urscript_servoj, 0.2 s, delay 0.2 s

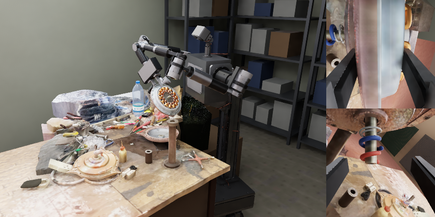R joints 13 95 -32 -111 -30 52 97, 402 146 299, 37 93 -1, 73 -28 63, 51. L joints -27 96 8 -64 -125 135 82, 414 203 401, -31 60 -73, -34 65 68, 31. Camera 952 1739 866, -32 -88 -34, -94 34 0
servoj([0.2222, 1.6527, -0.5513, -1.9297, -0.5221, 0.9158, 1.6880]) # right
rq_move(95) # right
servoj([-0.4717, 1.6787, 0.1332, -1.1137, -2.1738, 2.3627, 1.4245]) # left
rq_move(157) # left

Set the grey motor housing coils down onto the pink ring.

servoj([0.2219, 1.6548, -0.5577, -1.9287, -0.5492, 0.9033, 1.7024]) # right
rq_move(101) # right
rq_move(255) # left
